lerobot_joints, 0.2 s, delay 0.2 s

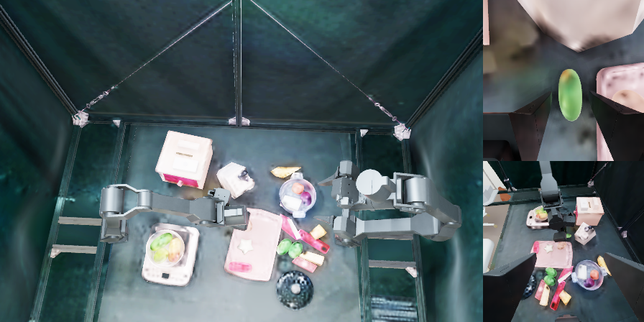R joints 2 42 86 -83 2 2, 23 -239 345, 12 76 -64, 99 -17 -1, 86. L joints -6 105 64 -38 -17 -73, 67 22 21, 31 -17 -94, -24 -97 10, 47. Camera -272 -47 1349, 37 1 -93, 2 -100 -1
{"right_j1.pos": 1.9, "right_j2.pos": 41.7, "right_j3.pos": 85.5, "right_j4.pos": -83.4, "right_j5.pos": 1.9, "right_j6.pos": 2.5, "right_grip.pos": 100, "left_j1.pos": -5.9, "left_j2.pos": 105.4, "left_j3.pos": 64.4, "left_j4.pos": -37.6, "left_j5.pos": -17.4, "left_j6.pos": -72.7, "left_grip.pos": 55}

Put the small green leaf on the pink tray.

{"right_j1.pos": 1.9, "right_j2.pos": 41.7, "right_j3.pos": 85.5, "right_j4.pos": -83.4, "right_j5.pos": 1.9, "right_j6.pos": 2.5, "right_grip.pos": 100, "left_j1.pos": -5.6, "left_j2.pos": 106.3, "left_j3.pos": 64.4, "left_j4.pos": -37.1, "left_j5.pos": -17.2, "left_j6.pos": -72.7, "left_grip.pos": 14}
